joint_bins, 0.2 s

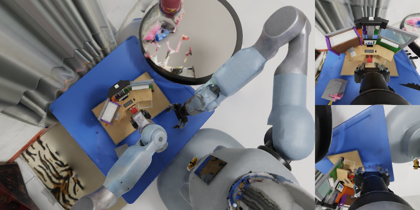R joints 32 37 -107 125 -108 22 -12, 299 -74 111, 19 45 -87, -93 38 0, 76. L joints -2 -59 70 -109 -114 5 -70, 439 14 96, 50 -9 -86, -18 -98 0, 45. Camera 267 52 1304, 10 -11 -99, -73 -69 0

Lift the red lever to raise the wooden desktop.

128 128 128 128 128 128 128 191 127 127 127 133 124 132 132 113
